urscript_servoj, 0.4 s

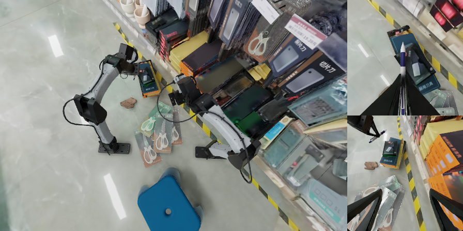R joints 41 71 75 -47 7 7, 279 -95 279, 62 37 -69, 51 -86 0, 97. L joints -17 110 108 -59 -6 -12, 456 185 210, 49 -4 -87, -7 -100 1, 9. Camera -112 -104 964, 35 4 -94, 5 -100 -3
servoj([0.7137, 1.2458, 1.3061, -0.8231, 0.1297, 0.1259]) # right
rq_move(2) # right
servoj([-0.3042, 1.9156, 1.8775, -1.0331, -0.1065, -0.2160]) # left
rq_move(232) # left

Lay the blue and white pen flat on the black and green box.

rq_move(0) # right
servoj([-0.4055, 2.1290, 2.1380, -1.1183, -0.2138, -0.3960]) # left
rq_move(246) # left
